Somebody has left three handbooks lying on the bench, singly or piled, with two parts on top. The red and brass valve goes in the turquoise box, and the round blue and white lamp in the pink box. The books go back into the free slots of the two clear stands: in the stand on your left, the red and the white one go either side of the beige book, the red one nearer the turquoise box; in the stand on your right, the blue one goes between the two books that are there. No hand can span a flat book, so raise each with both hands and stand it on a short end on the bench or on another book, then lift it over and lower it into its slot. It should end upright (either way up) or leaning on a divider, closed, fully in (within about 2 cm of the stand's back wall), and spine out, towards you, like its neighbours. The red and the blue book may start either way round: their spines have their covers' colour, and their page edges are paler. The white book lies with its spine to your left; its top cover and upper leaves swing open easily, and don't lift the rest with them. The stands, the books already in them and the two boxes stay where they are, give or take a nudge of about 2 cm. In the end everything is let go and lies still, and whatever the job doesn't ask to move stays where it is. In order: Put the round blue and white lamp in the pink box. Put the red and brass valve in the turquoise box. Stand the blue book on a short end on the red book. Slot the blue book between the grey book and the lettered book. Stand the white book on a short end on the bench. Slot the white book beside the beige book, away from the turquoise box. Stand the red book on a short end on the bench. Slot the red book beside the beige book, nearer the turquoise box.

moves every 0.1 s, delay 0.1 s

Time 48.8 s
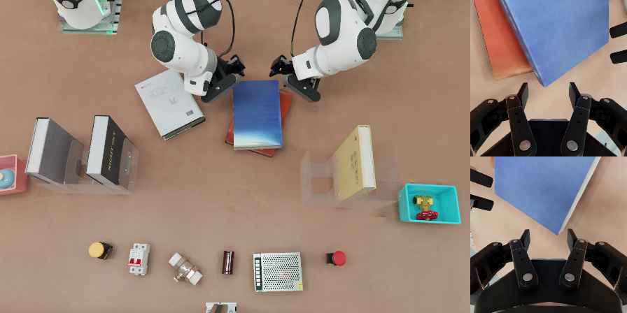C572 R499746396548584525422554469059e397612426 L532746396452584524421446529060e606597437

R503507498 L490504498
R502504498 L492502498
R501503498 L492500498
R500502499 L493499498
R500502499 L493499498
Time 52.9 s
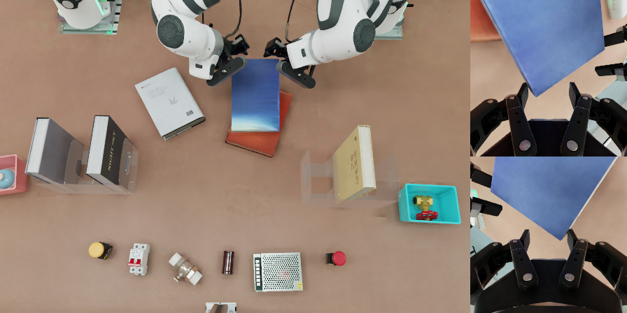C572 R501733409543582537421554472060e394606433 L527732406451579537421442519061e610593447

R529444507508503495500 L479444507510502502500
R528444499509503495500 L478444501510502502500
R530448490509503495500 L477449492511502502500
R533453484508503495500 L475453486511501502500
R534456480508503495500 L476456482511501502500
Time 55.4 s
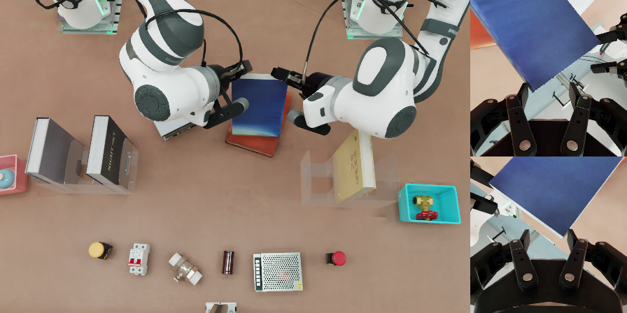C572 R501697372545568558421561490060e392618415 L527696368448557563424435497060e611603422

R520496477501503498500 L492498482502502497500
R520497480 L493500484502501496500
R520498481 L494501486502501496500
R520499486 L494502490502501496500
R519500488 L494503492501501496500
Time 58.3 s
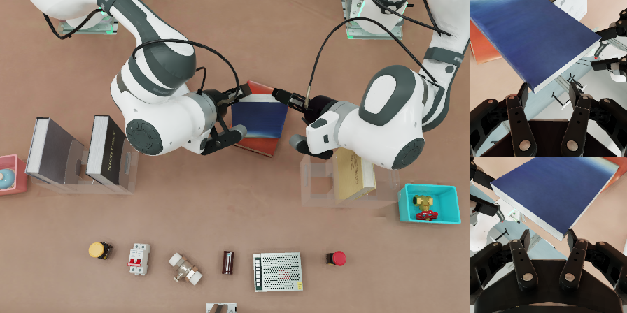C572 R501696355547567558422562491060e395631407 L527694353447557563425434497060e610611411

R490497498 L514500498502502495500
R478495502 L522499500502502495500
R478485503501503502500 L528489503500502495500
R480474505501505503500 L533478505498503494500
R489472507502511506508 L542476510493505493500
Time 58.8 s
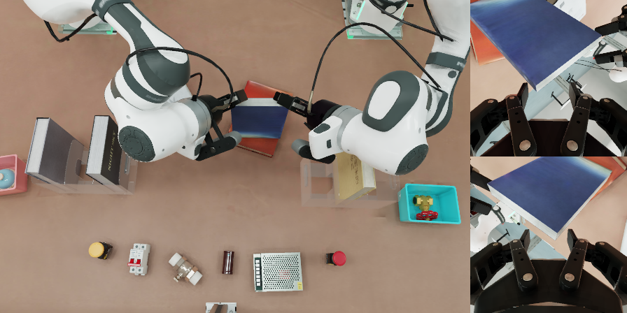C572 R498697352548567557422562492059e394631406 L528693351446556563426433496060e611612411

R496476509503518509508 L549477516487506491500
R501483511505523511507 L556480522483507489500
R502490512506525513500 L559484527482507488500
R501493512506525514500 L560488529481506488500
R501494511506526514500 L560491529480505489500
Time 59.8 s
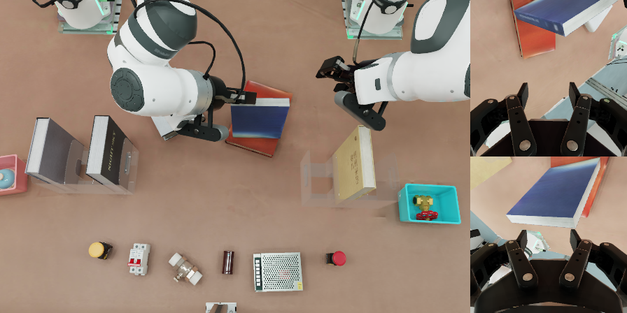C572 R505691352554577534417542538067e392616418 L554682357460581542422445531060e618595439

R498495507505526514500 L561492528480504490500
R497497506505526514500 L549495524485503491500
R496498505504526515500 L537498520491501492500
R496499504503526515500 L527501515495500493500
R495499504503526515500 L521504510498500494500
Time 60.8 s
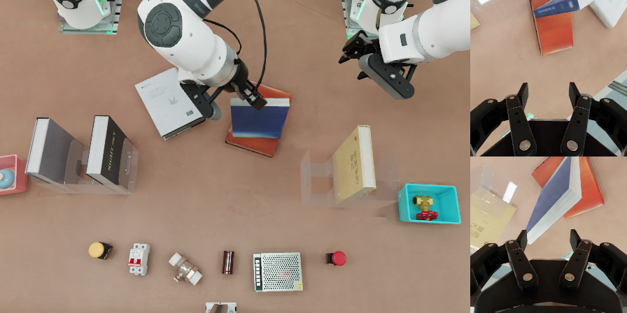C572 R512691353544589511448515584067e399612428 L566679363465590528422456544060e621590458

R499494498503527514500 L518503506499499494500
R501494496503527513500 L518503506499499494500
R502496496503526514500 L518503506499499494500
R503498495504526514500 L518502506499499494500
R504500493504526514500 L518502506499499494500
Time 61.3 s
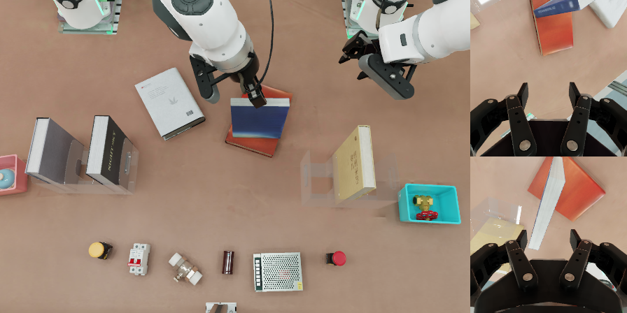C572 R514690354532595503475505597067e403613431 L567679363466590528422456544060e621590458

R504501492503525513500 L516501506499499495500
R503502491502523513500 L514500506499499496500
R501504491501517509500 L513500506499499496500
R499505491500511507500 L513499506499499496500
R496503491500506504500 L513499506499499496500
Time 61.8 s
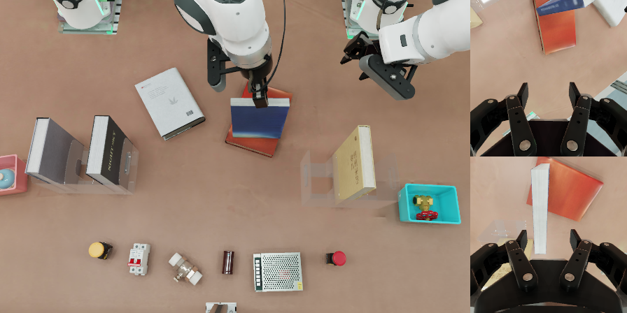C572 R518692353521598501499500600067e410618430 L568680363467590528421457545060e621590458

R493500492500505504500 L513499506499499496500
R492497494500504503500 L513499506499499496500
R492495495500504503500 L513499506499499496500
R492495496500504503500 L511499506499499497500
R492495496500504503500 L507498505
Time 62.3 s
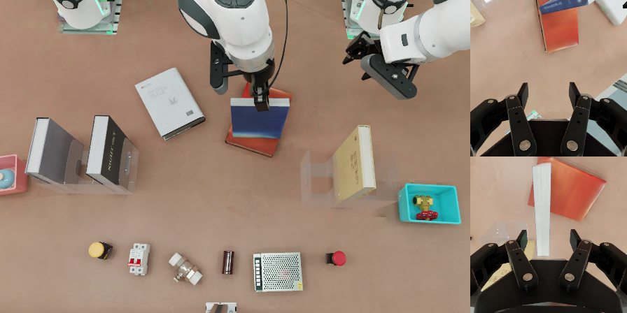C572 R518694352520598500500500600067e411620429 L570680364469591527421459545060e621590459

R492495496500504503500 L503498504
R492496496500503503500 L501499502
R492496497500503503500
R493496497500503503500
R494497497500503503500
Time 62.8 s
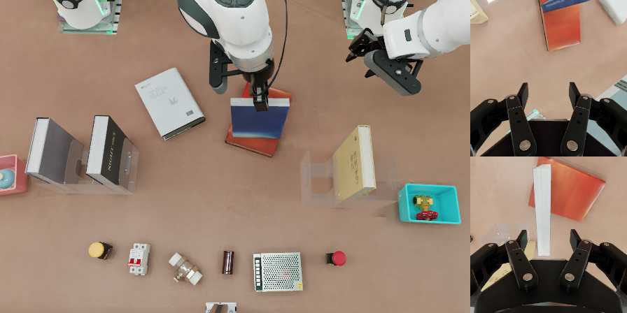C572 R518693352520598500501500600067e411620429 L571679365469591526420460545060e622590461

R494498497500502502500
R495498497499502502500
R495499497499502502500
R495499497
R496498497
R496498497
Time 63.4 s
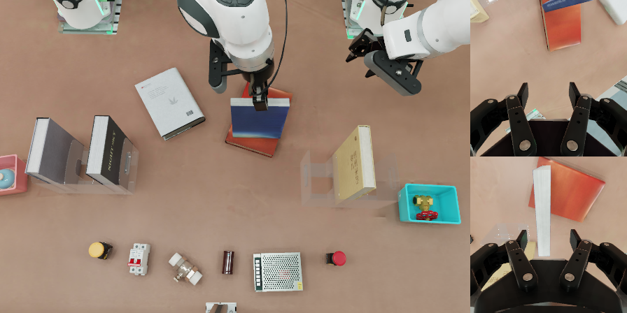C572 R517693352519598500502500600067e411620429 L571679365470592526420461544060e622590461

R496498498
R497498498
R497498498
R497498499
R497498499
R497498499
R497498499
R497498499
R497498499
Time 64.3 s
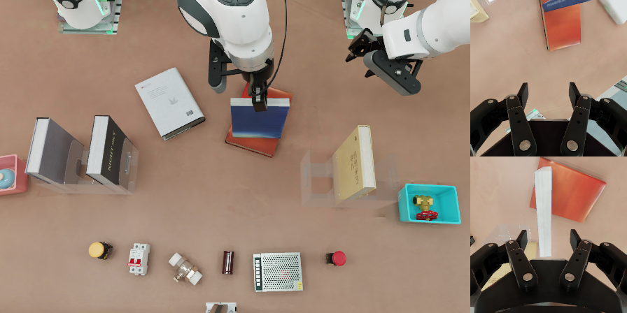C572 R517693352518598499503500600067e411620429 L571679365470592526420461544060e622590461

R498499500
hold
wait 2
R500513499
R501526498500499500500
R502537497500498500500
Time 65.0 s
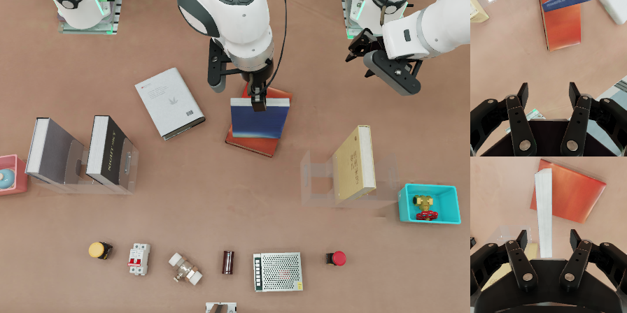C572 R516693351517598499504500600067e412621429 L571679365470592526420461544060e622590461

R503543496
R503537497
R502527498500497499500
R501514500500497498500
R500505501499497498500
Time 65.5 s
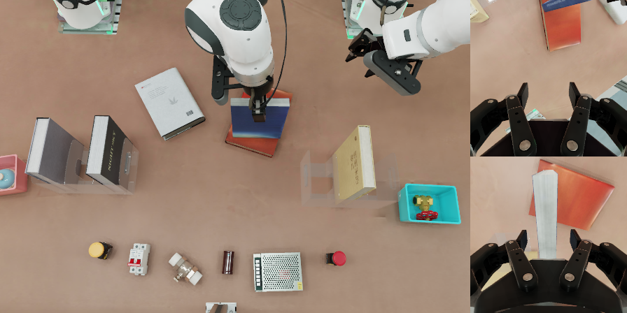C572 R517706350516599500504499600067e414624427 L571679365470592526420461544060e622590461

R500501501499497498460
R500500501499497498460
R499501501500497498460
R499501501500497498460
R499501501500497498469
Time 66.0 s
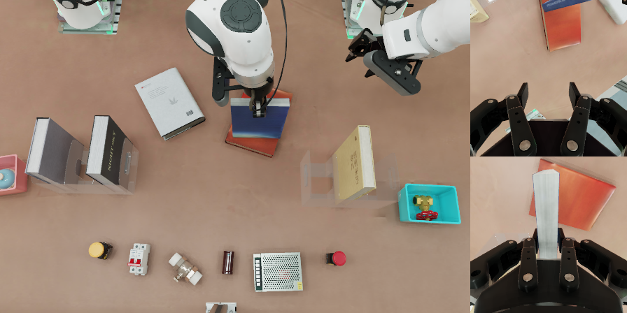C572 R517706350516599500504500600028e414625427 L571679365470592526420461544060e622590461

R499501501500497498475
R499501501500497498475
R499501501500497498475
hold
R499501502
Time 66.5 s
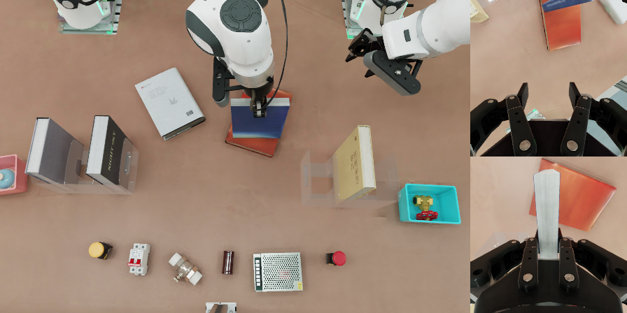C572 R517706350516599499502500600025e414624427 L571679365470592526420460544060e622590461

R499501502
R499501502
R496487502
R494472502
R483469509501495499490
R472467517501491499490
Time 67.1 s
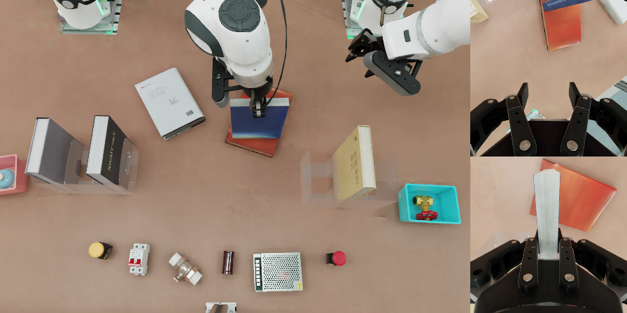C572 R517706350516599499501501600025e413623428 L571679365470592527420460544060e622590461

R461471526501488499490
R455475532502486499490
R453479535502485498490
R453482535502485498490
R453483533501485497490
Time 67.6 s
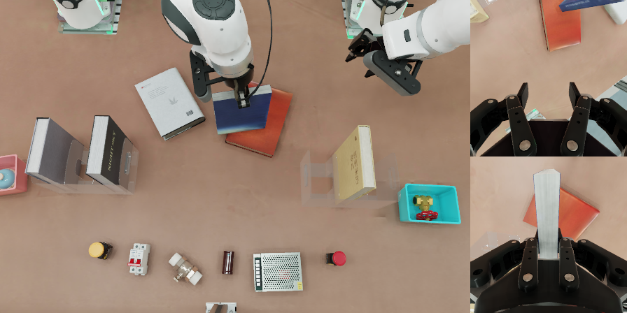C572 R504701355515599502483501599025e404613432 L571679365470592527420460544060e622590461

R454484532501485497490
R455484530502485497490
R455484529502485496490
R456483527502485496490
R456483525501485496490
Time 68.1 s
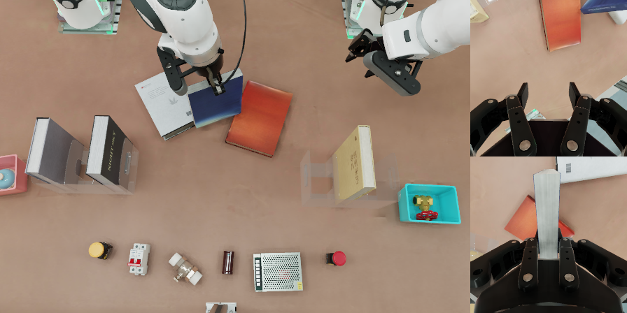C572 R486701364513599506462499593025e393602439 L571679365470591527420460544060e622590461

R456483523501485496490
R457483522501485496490
R457483520501485496490
R457483519501485496490
R456483518501485496490
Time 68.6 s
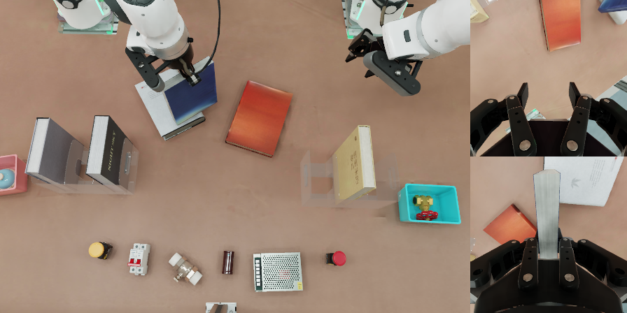C572 R468701370511599509443499582025e383596446 L571679365470591527420460544060e622590461

R455483517501485496490
R454482516502485497490
R454482514502485497490
R454481512502485497490
R454481509501485497490
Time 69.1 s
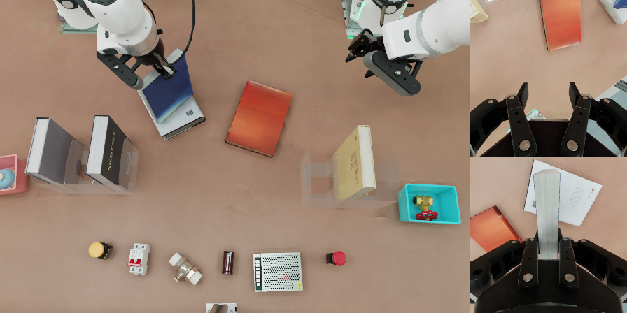C572 R451701374509599512426499567025e374593452 L571679365470591527420460544060e622590461

R453482507501484497490
R452482506501484497490
R451483504500484498490
R450483502500484499490
R450483499499484499490
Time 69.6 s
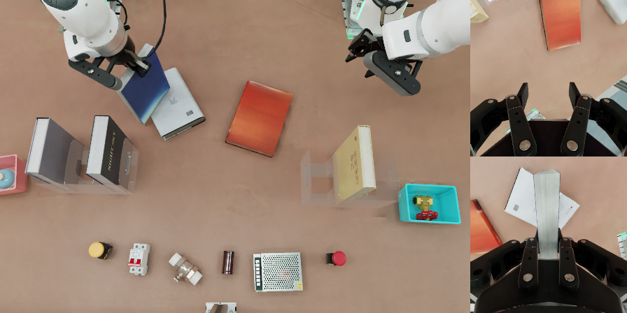C572 R433701375508598516413499549025e367591458 L571679365470591527420460544060e622590461

R450482498499484500490
R450484496499484500490
R450485495499484500490
R452491493499484500490
R453497492499485500490
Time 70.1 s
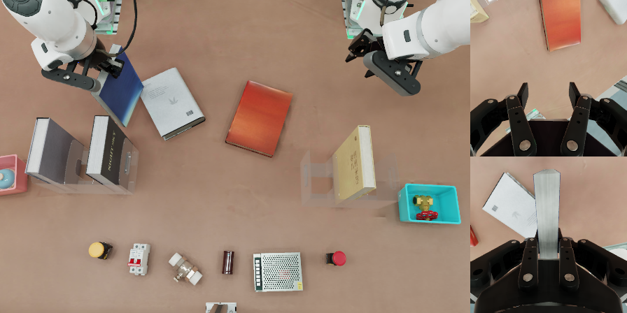C572 R415701374505598518404500528025e363590461 L571679365470591527420460544060e622590461

R457500492499486500490
R462501492499488500490
R469499492499490500490
R480495492498494500490
R485494491498495500490
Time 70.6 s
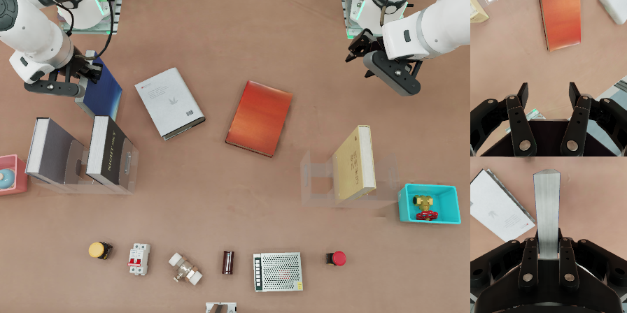C572 R400705372502598519401500511025e361590461 L571679365470591527420460544060e622590461

R487494490498496500490
R487494490498496500490
R486494490498497500490
R487495490
R487495489498498500490
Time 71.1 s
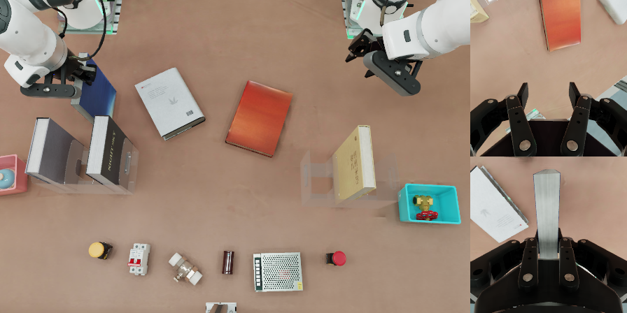C572 R396707371501598519400501505025e361590461 L571679365470591527420460544060e622590461

R488495489499498501490
R488494489499498501490
R491493490
R494493490
R496492491
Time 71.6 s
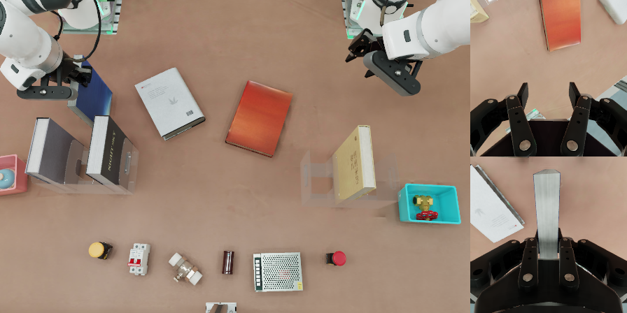C572 R393708371501598519400501502025e360590460 L571679365470591527420460544060e622590461

R496491491
R496491491
R496491491
R496491491
R496491491
R497491491
R499491492
R500493495
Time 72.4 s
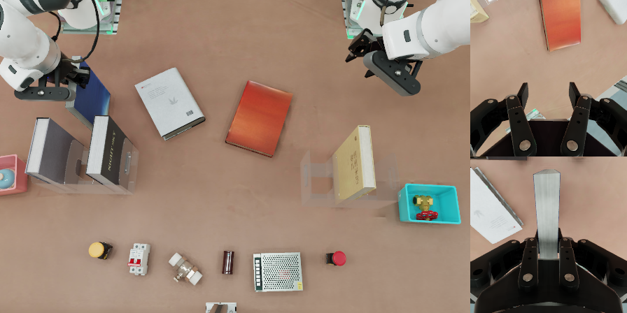C572 R392707369501598518400500502025e360590460 L571679365470591527420460544060e622590461

R500495498
R500496499
R500497499
R500497499
R500497499
R500497499
R500497499
R500497500
R500497500
hold
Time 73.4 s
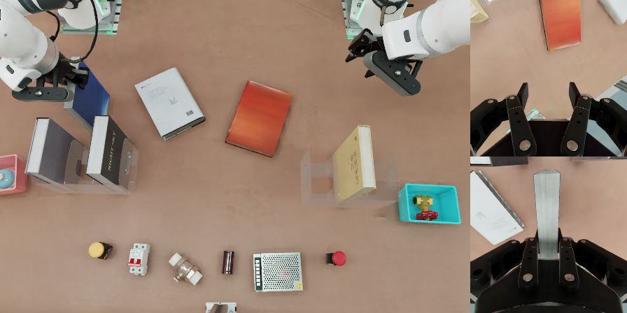C572 R392706368501599517400500502025e360590460 L571679365470591527420460544060e622590461

hold
hold
hold
hold
hold
hold
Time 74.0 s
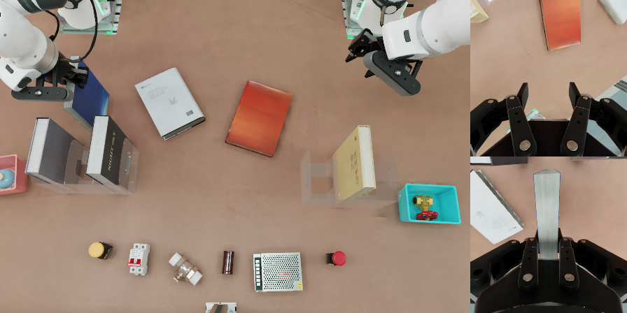C572 R392706368501598518400500502025e360591460 L571679365470591527420460544060e622590461

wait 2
R500501486
R500502473499500500490
R500502461
R500503453
R500504450499499498490
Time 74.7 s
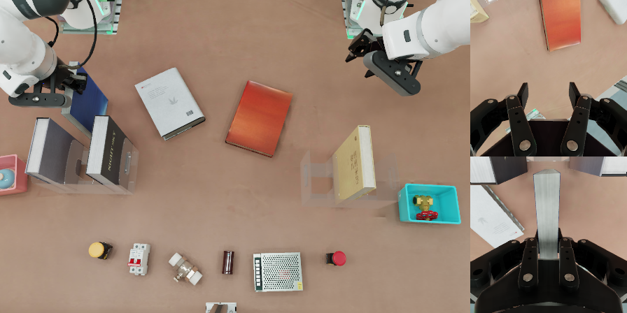C572 R392705362500599517400499503025e363591456 L571679365470591527420460544060e622590461

R501505450500498497490
R503505451500498497490
R505503453500499496490
R507502453500499495490
R508502455501499495490
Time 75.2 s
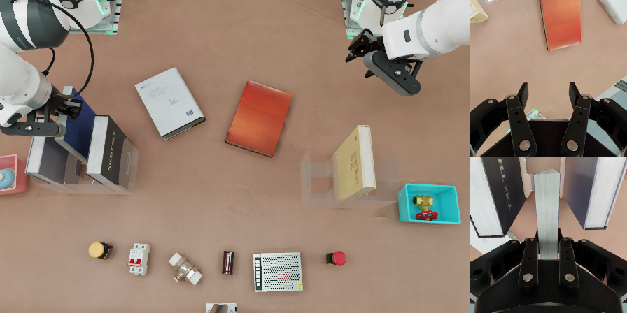C572 R390707345498599515400497503025e369595443 L571679365470591527420460544060e622590461

R507501466501499495490
R507501469501499495490
R507501473500498495490
R507500475500498495490
R507499478500499495490
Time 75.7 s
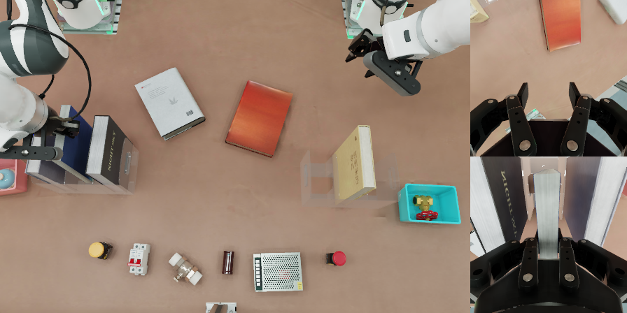C572 R390708332498599514400498503025e373599433 L571679365470591527420460544060e622590461

R507503485500499495490
R507506490500499495490
R507509495501499495490
R507509497500499495490
R507508497500499494490
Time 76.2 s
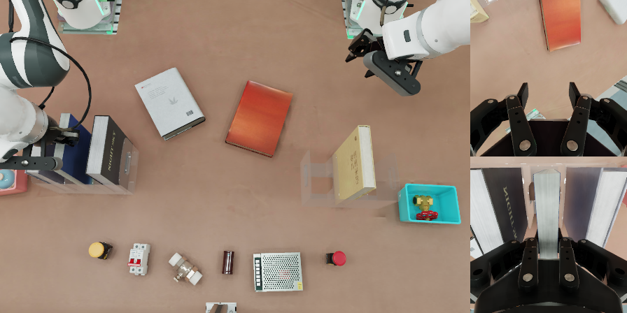C572 R390710328498599515400497503025e374602429 L571679365470591527420460544060e622590461

R507506499499499494490
R507504501499499494490
R507503500499499495490
R507502501499499495490
R507502501499499495490
R507502501498499495490
R507502500498499495490
R507502500498499495490
R507502501499499495490
R507502501499499495490
R507502501499499495490
R507502501499499495490
R507502501499499495490
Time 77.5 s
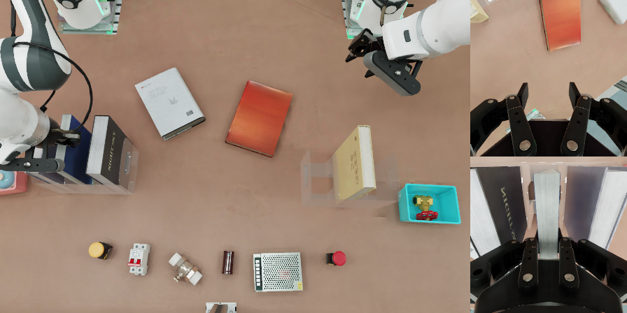C572 R390711328498599516400498503025e375602428 L571679365470591527420460544060e622590461

R506502501499499495490
R503501501499499497490
R501500502
R501499502
R501499502
